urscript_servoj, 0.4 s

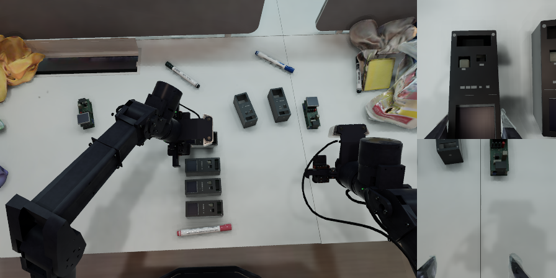R joints 1 74 56 -35 -1 0, 344 -300 141, 57 1 -82, 1 -100 0, 56. L joints -27 126 108 -51 13 65, 443 39 66, 18 -38 -91, -98 2 -20, 39. Camera 158 -3 756, 38 -2 -93, -3 -100 1
servoj([0.0128, 1.2849, 0.9810, -0.6171, -0.0107, -0.0019]) # right
rq_move(91) # right
servoj([-0.4636, 2.1998, 1.8936, -0.8817, 0.2341, 1.1363]) # left
rq_move(140) # left

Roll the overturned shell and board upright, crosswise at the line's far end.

rq_move(89) # right
servoj([-0.3540, 2.2350, 1.7759, -0.7839, 0.6119, 1.1306]) # left
rq_move(255) # left
